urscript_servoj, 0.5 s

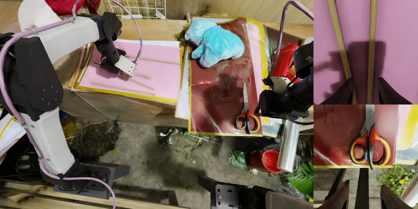R joints -7 89 68 -69 -1 -4, 263 -308 133, -1 1 -100, -4 -100 -1, 33. L joints -7 128 101 -60 -2 101, 436 230 54, 5 3 -100, -95 31 -4, 27. Camera 87 -12 585, 36 10 -93, 12 -99 -6
servoj([-0.1145, 1.5580, 1.1789, -1.1990, -0.0161, -0.0713]) # right
rq_move(161) # right
servoj([-0.1306, 2.2344, 1.7581, -1.0477, -0.0354, 1.7628]) # left
rq_move(178) # left

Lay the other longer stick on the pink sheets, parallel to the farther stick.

servoj([-0.1148, 1.5637, 1.1826, -1.2031, 0.0003, -0.0711]) # right
rq_move(160) # right
servoj([-0.1304, 2.2439, 1.7545, -1.0592, -0.0300, 1.7683]) # left
rq_move(176) # left
